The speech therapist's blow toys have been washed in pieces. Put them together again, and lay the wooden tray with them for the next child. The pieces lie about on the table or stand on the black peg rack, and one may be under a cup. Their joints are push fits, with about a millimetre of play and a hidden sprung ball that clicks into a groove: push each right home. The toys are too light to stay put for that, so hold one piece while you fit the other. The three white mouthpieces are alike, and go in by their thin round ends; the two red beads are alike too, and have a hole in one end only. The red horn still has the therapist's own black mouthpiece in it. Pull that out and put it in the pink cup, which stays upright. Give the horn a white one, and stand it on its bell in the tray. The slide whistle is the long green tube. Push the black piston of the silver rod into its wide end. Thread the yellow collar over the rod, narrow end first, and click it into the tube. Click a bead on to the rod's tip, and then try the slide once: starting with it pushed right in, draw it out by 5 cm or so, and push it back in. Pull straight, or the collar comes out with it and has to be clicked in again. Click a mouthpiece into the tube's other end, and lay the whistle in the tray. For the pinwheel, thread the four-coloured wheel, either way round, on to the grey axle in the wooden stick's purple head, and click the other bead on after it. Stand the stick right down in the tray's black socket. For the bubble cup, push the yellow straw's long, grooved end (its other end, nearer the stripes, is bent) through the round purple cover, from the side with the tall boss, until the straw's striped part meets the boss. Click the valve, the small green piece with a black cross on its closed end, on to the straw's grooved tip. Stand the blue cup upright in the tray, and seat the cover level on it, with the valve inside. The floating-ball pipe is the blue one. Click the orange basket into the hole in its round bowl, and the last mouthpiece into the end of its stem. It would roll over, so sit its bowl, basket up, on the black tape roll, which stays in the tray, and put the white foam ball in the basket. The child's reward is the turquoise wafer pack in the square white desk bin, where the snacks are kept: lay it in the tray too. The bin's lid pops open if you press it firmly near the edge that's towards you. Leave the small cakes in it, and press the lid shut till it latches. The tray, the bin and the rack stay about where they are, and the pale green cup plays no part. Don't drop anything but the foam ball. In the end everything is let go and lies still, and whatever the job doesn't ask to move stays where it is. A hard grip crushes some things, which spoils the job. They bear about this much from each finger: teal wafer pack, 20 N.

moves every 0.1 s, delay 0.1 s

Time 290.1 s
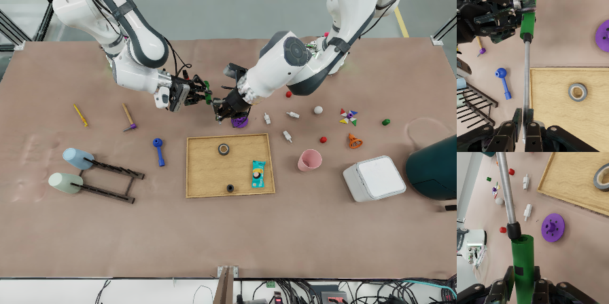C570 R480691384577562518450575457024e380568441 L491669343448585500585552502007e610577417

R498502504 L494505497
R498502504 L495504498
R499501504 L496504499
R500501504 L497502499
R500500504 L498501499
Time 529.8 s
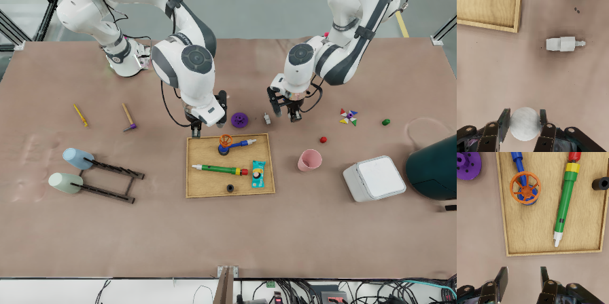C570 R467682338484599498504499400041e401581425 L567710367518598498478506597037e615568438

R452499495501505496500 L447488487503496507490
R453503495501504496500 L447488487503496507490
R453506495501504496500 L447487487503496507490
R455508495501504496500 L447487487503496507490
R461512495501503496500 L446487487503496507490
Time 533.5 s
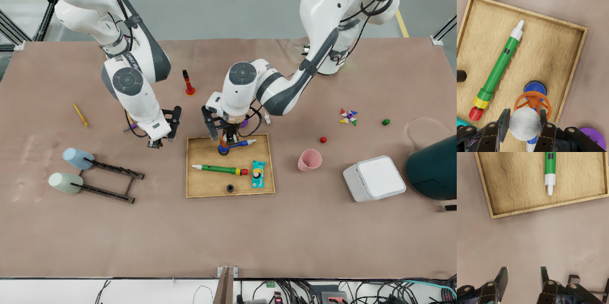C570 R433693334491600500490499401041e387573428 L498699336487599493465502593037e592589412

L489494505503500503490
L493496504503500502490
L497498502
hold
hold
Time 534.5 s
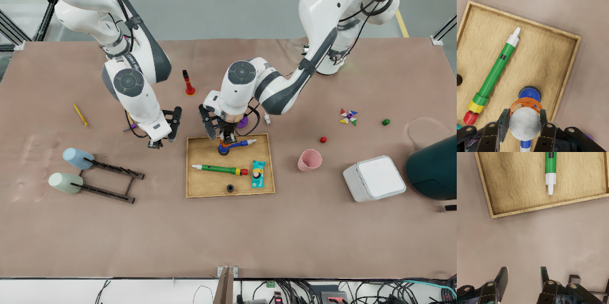C570 R433694334490600501490500401041e387574428 L495697337485599495463499593037e591589412

hold
hold
hold
hold
hold
L502505500
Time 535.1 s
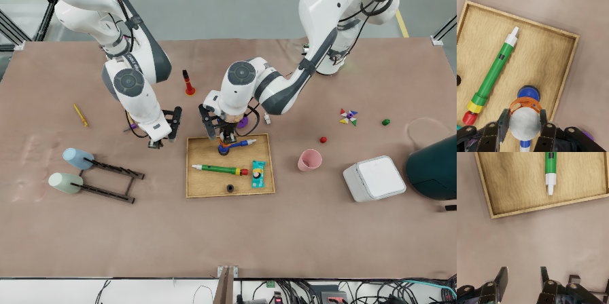C570 R433694334490600501490500401041e387574428 L495697338485599496464498593037e591589412

L503509500
L503509500
L503510500
L503510499
L502510499
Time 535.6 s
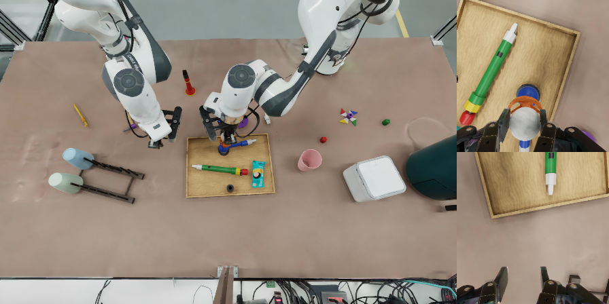C570 R433694334490600501490500401041e387574428 L495700338486599497464498593037e591590412

L502510499
L502510499
L502509499
L502508499
L502505499
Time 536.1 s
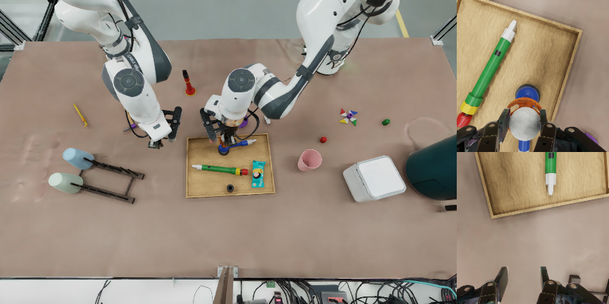C570 R433694334490600501490500401041e387574428 L495703338485599498464497593037e590591411

L503503499
L503502499
L503501499
L503501499
L503501499
L504501500
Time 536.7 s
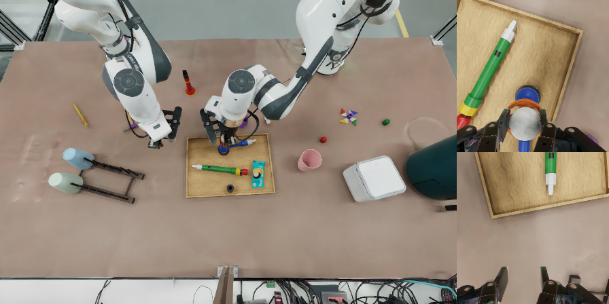C570 R433694334490600501490500401041e387574428 L495704338485599497464497593037e590592410

L504501501
L504500501
L504500502
L504500502
L504500502
L504500502
L504500502
L504499502
L504499502
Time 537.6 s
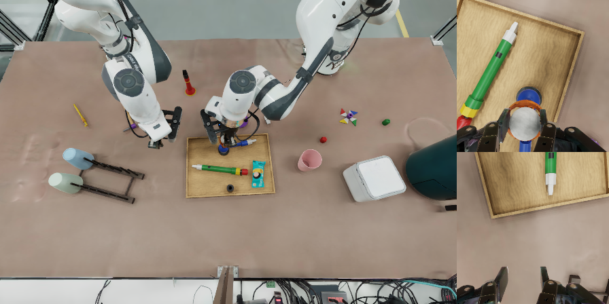C570 R433694334490600501490500401041e387574428 L495704337484599496464498593037e590592410

L504499502
L504500502
L504500502
L504500502
L504500501
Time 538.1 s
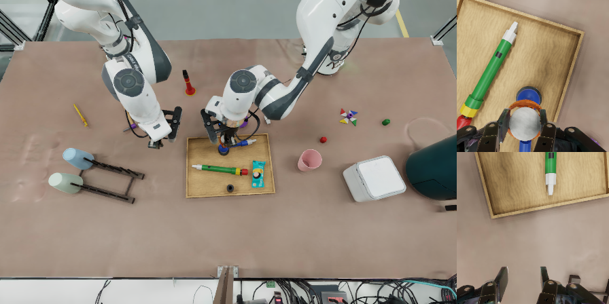C570 R433694334490600501490500401041e387574428 L495704337484599496464498593037e590591410

L504499501
L503499501
L503499500
L502499500
L502499500
R488504510500505500506 L502499500499500499515
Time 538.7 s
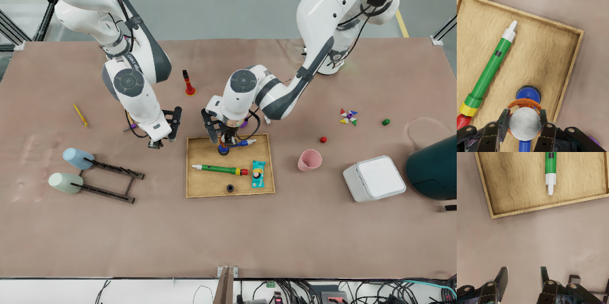C570 R433694334490600501490500401041e387574428 L495704338484599496464498593037e590591410

R478507520500510500506 L502499500499500499515
R469510527500514499505 L502499500499500499515
R463510532499516499500 L502494500499500499508
R460509534498517498500 L502487498
R461508534498517498500 L502483499
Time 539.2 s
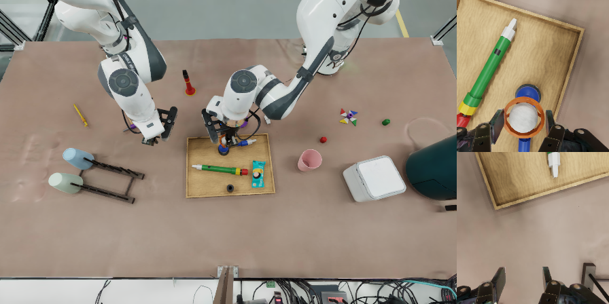C570 R426697340490599504477502403046e384572430 L496705338484599496464498593052e591591411

R460508534497517499500 L503477500
R460509533497517499500 L504473501
R461509531496516500500 L505471502
R459509531496516500500 L506470502
R459509531496516501500 L506469503
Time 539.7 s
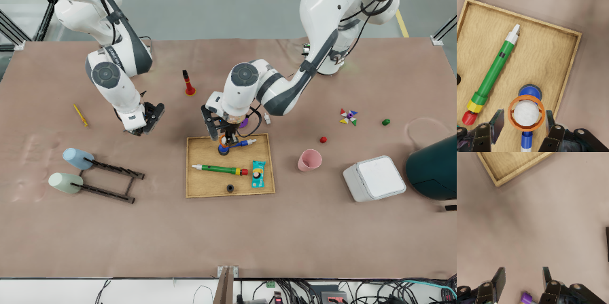C570 R414701352492599507457503410046e376568437 L496698338484599495464499593052e592588413

R460508531496516500500 L506471503
R460508530496516500500 L519481507503500496489
R461507530496516500500 L532492510505499494489
R461507530496515501500 L543501513506499492490
R461507531496515501500 L548505514506499491500
